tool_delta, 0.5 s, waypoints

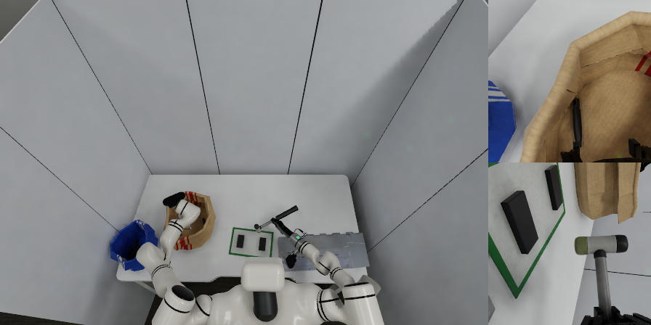R 107 1356 529, -60 35 72, -29 -93 21, 13. L -326 1350 515, -26 95 17, 85 14 51, 61. Camera 1459, -2 84 54, 100 3 0

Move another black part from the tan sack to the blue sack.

R500500500500500500487 L497500538500500500501
